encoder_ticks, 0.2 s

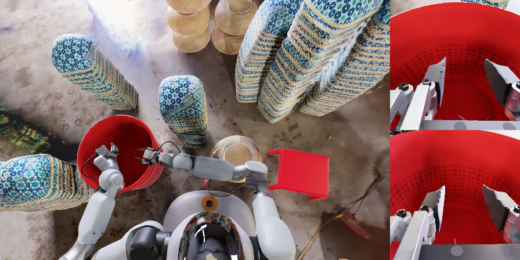R joints -12 89 -54 86 46 -21 4, 359 411 437, 20 92 -34, 98 -20 1, 43. L joints 113 -31 -72 -124 -95 19 -52, 393 574 464, 64 47 -61, 59 -81 0, 44. Camera 177 12 1507, 29 7 -95, 4 -100 -6
1913,3060,1439,3029,2570,1807,2092,43,3336,1701,1229,633,963,2265,1455,44

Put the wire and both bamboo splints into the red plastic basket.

1914,3061,1439,3028,2570,1807,2092,44,3336,1701,1229,633,963,2265,1455,45
